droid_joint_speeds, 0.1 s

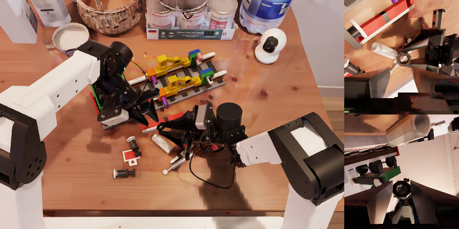R joints 24 116 40 56 -54 -4, 308 4 77, 15 97 -19, -95 19 23, 25. L joints -25 119 97 -70 42 163, 317 40 113, -28 -61 -75, 0 -78 63, 34. Camera 3 -4 784, 45 -2 -90, 2 -100 3

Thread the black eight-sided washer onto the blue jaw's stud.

[-0.24, -0.26, 0.18, -0.93, -0.07, 0.06, 0.85, 0.10, -0.41, -0.47, 0.31, -0.12, -0.64, 0.61]
